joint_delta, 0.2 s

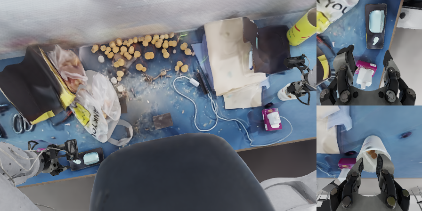R joints 41 -24 -85 -71 25 -13 44, 323 -596 75, 0 0 -100, 0 -100 0, 29. L joints 134 72 -59 -127 27 7 31, 200 352 125, 3 -27 -96, -100 -9 0, 60. Camera 184 -1 1009, 18 -3 -98, -16 -99 0

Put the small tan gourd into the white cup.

R544507481485492504519499 L500500500500500500500501
